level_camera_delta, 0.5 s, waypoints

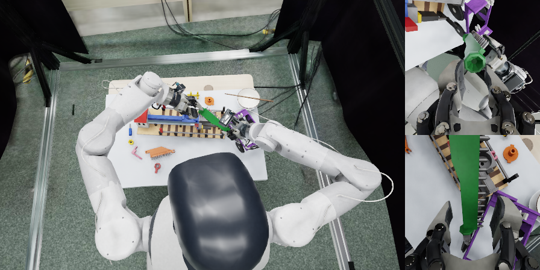R 113 1077 422, -58 70 43, 55 -6 84, 59. L -10 1021 472, 81 56 -15, 57 -71 42, 28. Camera 1235, 0 94 34, 100 0 0

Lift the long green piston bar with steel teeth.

R484521512497497504501 L500500500500500500472
